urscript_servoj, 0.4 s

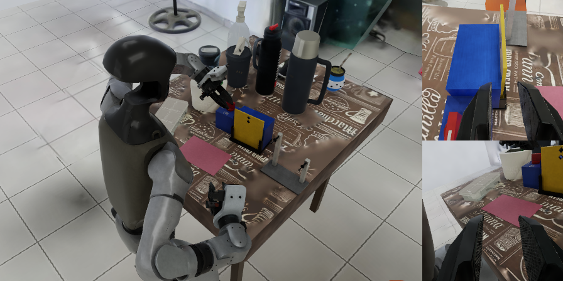R joints 52 -51 -18 -27 60 -14 70, 108 -148 149, 44 90 -5, 86 -43 -27, 27. L joints -71 69 -62 11 -60 15 -52, 340 85 145, 25 -81 -53, -96 -29 -1, 21. Camera -240 -574 864, 43 56 -71, 79 -61 0
servoj([0.8992, -0.8816, -0.3172, -0.4727, 1.0486, -0.2364, 1.2140]) # right
rq_move(171) # right
servoj([-1.2313, 1.2115, -1.0736, 0.1910, -1.0532, 0.2588, -0.9040]) # left
rq_move(190) # left

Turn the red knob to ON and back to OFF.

rq_move(167) # right
servoj([-1.3193, 1.3441, -1.0767, -0.0925, -0.9939, 0.4371, -0.6666]) # left
rq_move(188) # left
